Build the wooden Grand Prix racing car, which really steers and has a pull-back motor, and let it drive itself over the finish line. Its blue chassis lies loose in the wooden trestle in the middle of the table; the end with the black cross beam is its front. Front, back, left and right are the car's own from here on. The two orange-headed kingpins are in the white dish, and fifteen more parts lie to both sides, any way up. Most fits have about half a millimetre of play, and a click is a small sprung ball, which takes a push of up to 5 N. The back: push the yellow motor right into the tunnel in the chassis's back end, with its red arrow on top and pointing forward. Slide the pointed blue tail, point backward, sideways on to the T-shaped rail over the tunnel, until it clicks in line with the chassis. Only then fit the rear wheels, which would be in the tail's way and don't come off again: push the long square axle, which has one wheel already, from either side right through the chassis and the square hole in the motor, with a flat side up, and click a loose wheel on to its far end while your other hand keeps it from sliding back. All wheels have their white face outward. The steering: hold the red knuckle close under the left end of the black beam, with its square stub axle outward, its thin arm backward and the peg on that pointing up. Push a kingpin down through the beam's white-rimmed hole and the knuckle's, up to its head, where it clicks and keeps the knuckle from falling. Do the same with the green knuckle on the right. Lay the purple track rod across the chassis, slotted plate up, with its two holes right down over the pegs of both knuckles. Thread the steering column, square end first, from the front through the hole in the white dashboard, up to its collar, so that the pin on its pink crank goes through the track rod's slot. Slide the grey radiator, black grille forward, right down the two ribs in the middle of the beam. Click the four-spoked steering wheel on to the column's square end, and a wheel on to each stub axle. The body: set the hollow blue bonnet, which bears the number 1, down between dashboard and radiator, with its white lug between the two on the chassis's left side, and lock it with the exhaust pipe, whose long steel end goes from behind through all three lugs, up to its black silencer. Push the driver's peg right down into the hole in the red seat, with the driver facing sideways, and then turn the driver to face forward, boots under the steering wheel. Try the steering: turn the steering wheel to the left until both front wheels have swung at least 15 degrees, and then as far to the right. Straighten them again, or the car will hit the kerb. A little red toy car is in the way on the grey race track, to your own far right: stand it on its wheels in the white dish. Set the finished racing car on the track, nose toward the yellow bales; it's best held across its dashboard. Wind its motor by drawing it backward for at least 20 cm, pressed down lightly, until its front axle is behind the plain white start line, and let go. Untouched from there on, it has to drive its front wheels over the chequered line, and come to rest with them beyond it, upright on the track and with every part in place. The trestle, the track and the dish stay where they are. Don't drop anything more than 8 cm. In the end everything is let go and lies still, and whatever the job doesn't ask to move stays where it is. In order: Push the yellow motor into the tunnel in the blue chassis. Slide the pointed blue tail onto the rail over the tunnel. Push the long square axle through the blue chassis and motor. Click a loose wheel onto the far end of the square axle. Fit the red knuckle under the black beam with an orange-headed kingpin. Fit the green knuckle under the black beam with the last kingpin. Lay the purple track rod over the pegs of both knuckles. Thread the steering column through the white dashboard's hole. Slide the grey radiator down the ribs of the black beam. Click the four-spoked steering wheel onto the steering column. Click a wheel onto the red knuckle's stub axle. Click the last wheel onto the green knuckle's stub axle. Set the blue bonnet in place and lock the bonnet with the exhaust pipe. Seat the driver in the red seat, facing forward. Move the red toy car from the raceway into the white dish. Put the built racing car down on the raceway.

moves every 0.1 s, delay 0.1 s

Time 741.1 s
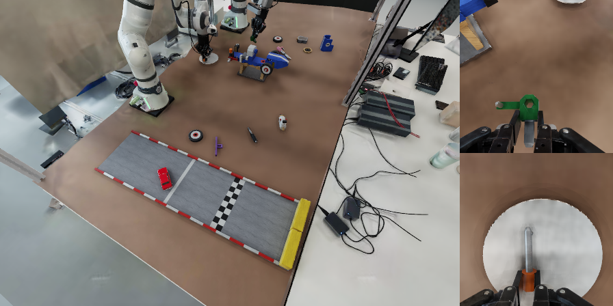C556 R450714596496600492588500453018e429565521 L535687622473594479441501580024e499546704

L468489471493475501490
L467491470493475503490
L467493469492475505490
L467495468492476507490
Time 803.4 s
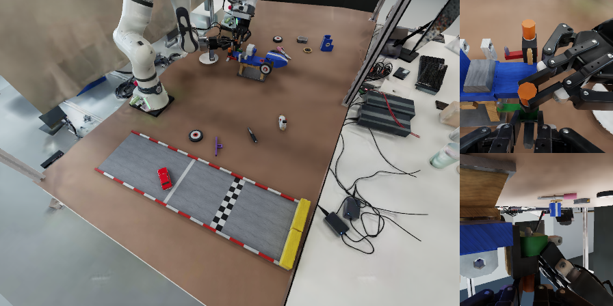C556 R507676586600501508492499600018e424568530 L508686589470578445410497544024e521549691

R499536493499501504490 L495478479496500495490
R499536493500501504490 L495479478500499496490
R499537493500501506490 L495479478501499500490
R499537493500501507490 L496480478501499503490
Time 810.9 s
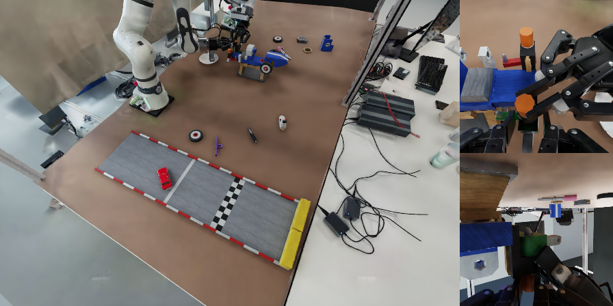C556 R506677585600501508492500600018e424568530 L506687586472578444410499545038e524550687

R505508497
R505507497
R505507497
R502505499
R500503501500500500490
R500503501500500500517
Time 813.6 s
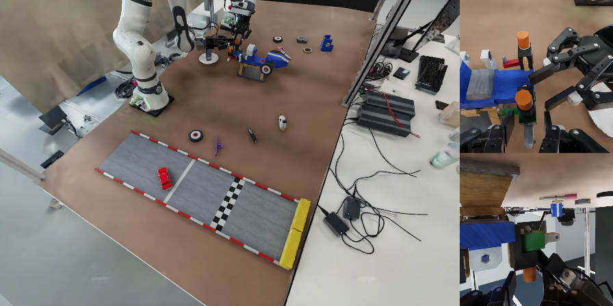C556 R497676585600503507493498600046e420565529 L508677589467576443413499549050e510547699

R465446464511509487540 L525469515491516495538
R478449461510510486534 L519484513494515496528
R485453457512512484525 L518493505494518495519
R487457454514514482517 L519496498493522495510
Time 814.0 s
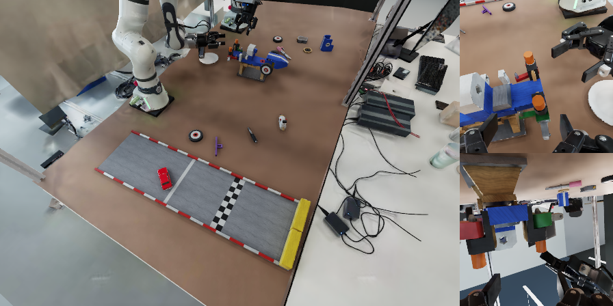C556 R490667577600495498502489599080e415562529 L515666590464572442420508560087e498546708

R487460452515515480508 L520497489493525494500
R486464452515516480500 L521496482492527495500
R485469453515516480500 L520498476493527495500
R486472454516516480500 L520500473494528495500
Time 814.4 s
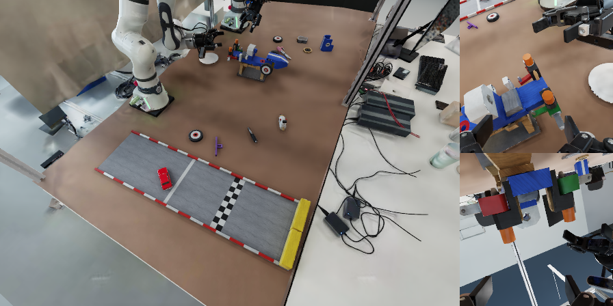C556 R488660564597483481514472595088e415563530 L520662587457573447438519576087e503546706

R487474455516517479500 L519503471496528494500
R488475456516517479500 L519504470496528493500
R489476456515518479500 L518505469497527492500
R490477455515518479500 L517506469498526492500
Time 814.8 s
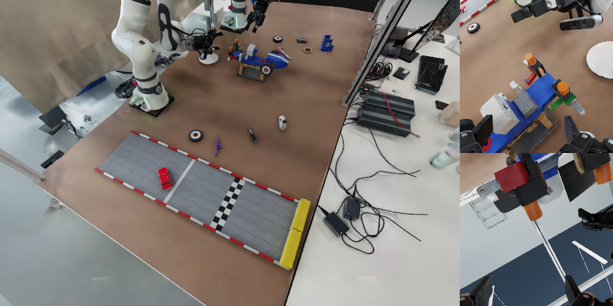C556 R485656551589474462523454586088e417566533 L526660580454578457462526589087e516546700

R491478454515518479500 L517508469500525490500
R491479454515518479500 L517509469502524490500
R491479453514518479500 L515511469504523489500
R490480453514519480500 L513512470505522489500
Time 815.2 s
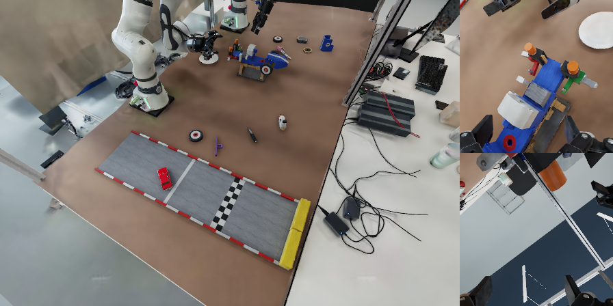C556 R484655538577470444528436572088e420569534 L533659572459586469489529595087e527549694

R490480453514519480500 L512515471506521488500
R489480454514519480500 L513517472507520487500
R489481454513519480500 L513520473508519485500
R489481454513519480500 L513522474509519484500
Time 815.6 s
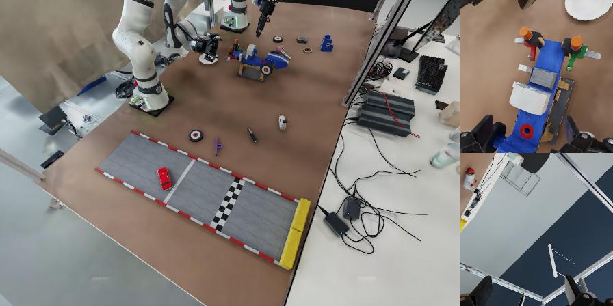C556 R483654525561471426528421554088e424569532 L537659564471594481512524596087e534553687

R489480454513519480500 L512525475509518484500
R488480453513519481500 L512528476510517483500
R488481453514519481500 L511534479510516482500
R488483453515518482500 L511539481511514482500
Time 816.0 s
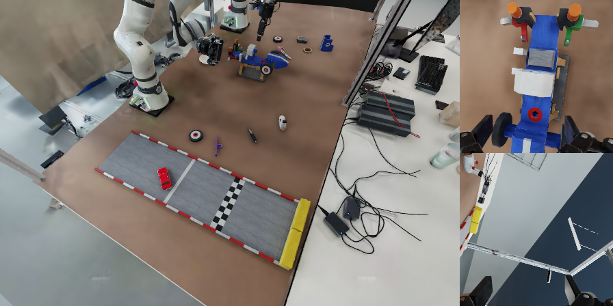C556 R482654512543474413521410538088e426568528 L541661558489599490531513594087e536558678

R489485453516518482500 L508545486509511487500
R488485453516518483500 L506550490508508491500
R488486453516518483500 L505543495507506496500
R487486452515518483500 L504535499506504499500
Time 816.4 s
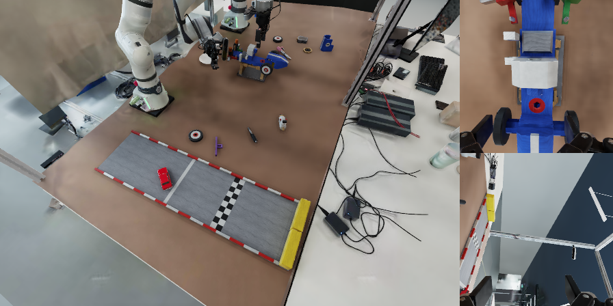C556 R482654499524485404511402519088e427564521 L542668554502600496538503592087e536562672

R486487452515518483500 L503526500505504500500
R485488451515518484500 L503520501504503500500
R483490451515518484500 L501519502504503500500
R482490451515517484500 L500519503504503500500
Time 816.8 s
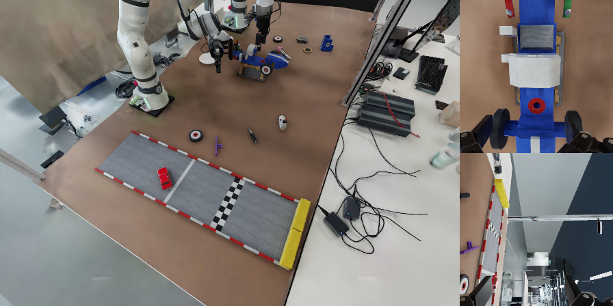C556 R482655486506499400497400501088e426560513 L543670554502600496539502592087e537564669

R481491451515517484500 L499518502504503501500
R480492451515517485500 L500514501503503501500
R480493451515517485500 L501507500501503501500
R479495452515517485500 L502501499
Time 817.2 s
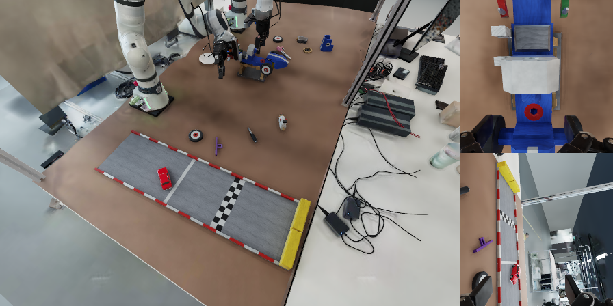C556 R482657473492516402481403486088e421554504 L543676554502600500540499591087e538566667

R478496453516518485500 L501497500
R478497454516518485500 L500496500
R478498454516518485500 L499497502
R477500455515517485500 L499498502
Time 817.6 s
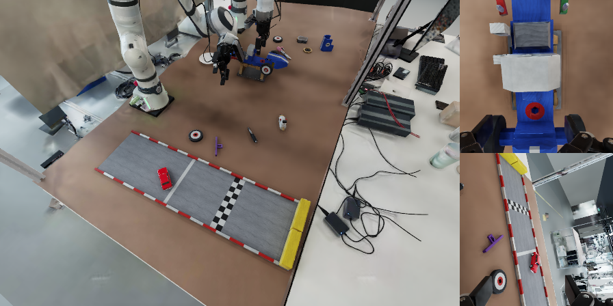C556 R482659460480535408463411474088e415550496 L543675554502600500542500591087e538566667

R477502457515517486500 L499498503
R476503458515517486500 L499498503
R476505460516518486500 L499498503
R476506460516518486500 L499498503
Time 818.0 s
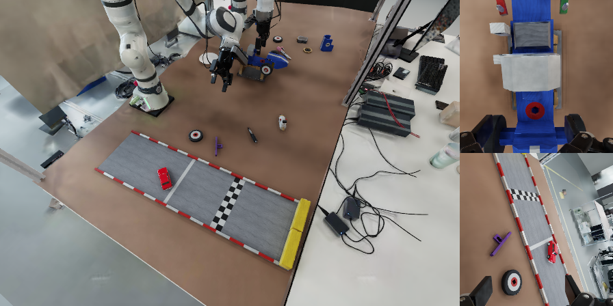C556 R482661447474553419445423467088e409548489 L543675554502600499542500591087e538566667

R477508462516518487500 L499499503
R477509463516517487500 L499499503
R478511465517517487500 L498500503
R478512466517516488500 L498501503
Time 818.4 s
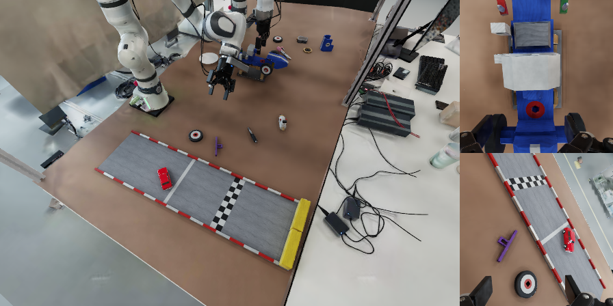C556 R481665434472570434428439467088e403546484 L543675554502600499542500591087e538566667

R478514467518516488500 L499501503
R479515469518515489500
R480518471518515489500
R481519472518515489500
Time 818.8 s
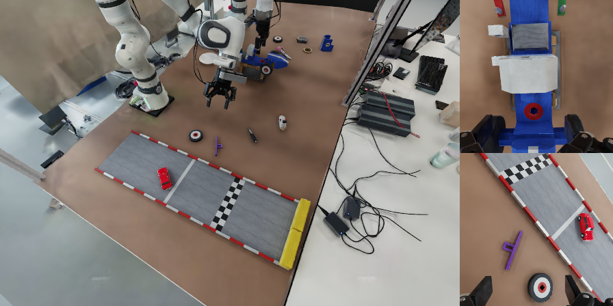C556 R480670422475584452415457470088e401546480 L543675555502600500542499591087e538566667

R482522474518515489500
R483525475519515489500
R485530476519515489500
R486532477518514489500 L498500499
